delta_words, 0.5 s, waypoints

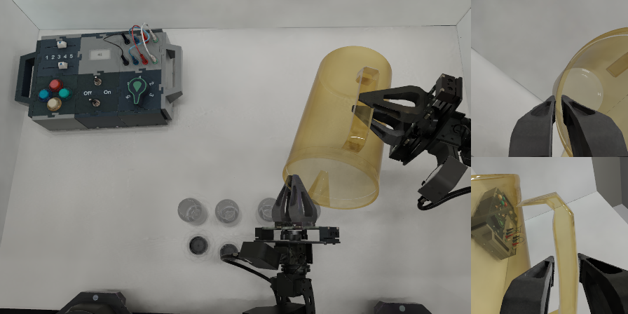R 165 485 207, -94 -1 34, 12 -94 31, 20. L 75 614 119, 1 -5 100, 74 -68 -4, 6. Camera 835, -4 96 26, 100 4 0

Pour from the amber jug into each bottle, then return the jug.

R right 20 down 40 away 40 tipnear 16 tipleft 6 close 20 L right 4 down 2 away 8 tipnear 16 tipleft 7 close 6
